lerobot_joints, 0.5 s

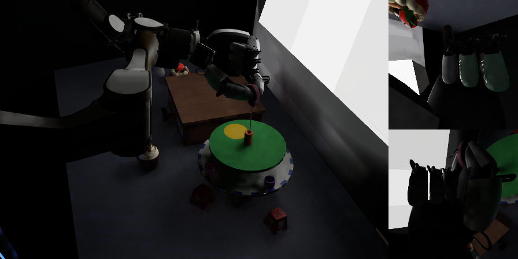R joints -6 -111 83 -82 -86 -55, 521 -65 251, 17 -80 -58, -98 -19 -3, 7, tips 30 89 67, 32 56 71, 19 75 5, 35 73 -7, 50 72 -24. L joints 53 -47 64 80 54 -95, 467 410 64, 69 -38 -62, 48 87 -1, 82, tips 35 -133 66, 38 -25 72, 19 -76 8, 34 -74 -5, 46 -74 -24. Camera 222 -608 667, 25 73 -64, 95 -32 0
{"right_j1.pos": -6.3, "right_j2.pos": -111.2, "right_j3.pos": 82.8, "right_j4.pos": -81.6, "right_j5.pos": -86.0, "right_j6.pos": -54.9, "right_grip.pos": 7, "right_thumb_x.pos": 30.3, "right_thumb_y.pos": 89.1, "right_thumb_z.pos": 66.6, "right_index_x.pos": 31.5, "right_index_y.pos": 56.4, "right_index_z.pos": 70.6, "right_middle_x.pos": 19.2, "right_middle_y.pos": 75.4, "right_middle_z.pos": 4.9, "right_ring_x.pos": 35.3, "right_ring_y.pos": 73.0, "right_ring_z.pos": -7.2, "right_little_x.pos": 49.7, "right_little_y.pos": 72.1, "right_little_z.pos": -24.1, "left_j1.pos": 53.3, "left_j2.pos": -46.8, "left_j3.pos": 63.6, "left_j4.pos": 79.8, "left_j5.pos": 54.0, "left_j6.pos": -94.7, "left_grip.pos": 86, "left_thumb_x.pos": 34.8, "left_thumb_y.pos": -132.7, "left_thumb_z.pos": 66.1, "left_index_x.pos": 37.5, "left_index_y.pos": -25.5, "left_index_z.pos": 71.9, "left_middle_x.pos": 19.2, "left_middle_y.pos": -76.0, "left_middle_z.pos": 8.1, "left_ring_x.pos": 34.1, "left_ring_y.pos": -73.5, "left_ring_z.pos": -5.3, "left_little_x.pos": 45.8, "left_little_y.pos": -73.7, "left_little_z.pos": -24.1}

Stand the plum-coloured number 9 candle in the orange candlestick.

{"right_j1.pos": -8.6, "right_j2.pos": -112.0, "right_j3.pos": 84.1, "right_j4.pos": -82.9, "right_j5.pos": -85.4, "right_j6.pos": -53.4, "right_grip.pos": 0, "right_thumb_x.pos": 30.3, "right_thumb_y.pos": 89.3, "right_thumb_z.pos": 66.7, "right_index_x.pos": 31.5, "right_index_y.pos": 56.3, "right_index_z.pos": 70.6, "right_middle_x.pos": 19.2, "right_middle_y.pos": 75.4, "right_middle_z.pos": 4.9, "right_ring_x.pos": 35.3, "right_ring_y.pos": 73.0, "right_ring_z.pos": -7.2, "right_little_x.pos": 49.7, "right_little_y.pos": 72.1, "right_little_z.pos": -24.2, "left_j1.pos": 53.3, "left_j2.pos": -46.8, "left_j3.pos": 63.6, "left_j4.pos": 79.8, "left_j5.pos": 54.0, "left_j6.pos": -94.7, "left_grip.pos": 92, "left_thumb_x.pos": 34.9, "left_thumb_y.pos": -132.2, "left_thumb_z.pos": 66.2, "left_index_x.pos": 37.6, "left_index_y.pos": -25.8, "left_index_z.pos": 71.9, "left_middle_x.pos": 19.2, "left_middle_y.pos": -76.0, "left_middle_z.pos": 8.1, "left_ring_x.pos": 34.1, "left_ring_y.pos": -73.5, "left_ring_z.pos": -5.4, "left_little_x.pos": 45.8, "left_little_y.pos": -73.7, "left_little_z.pos": -24.1}
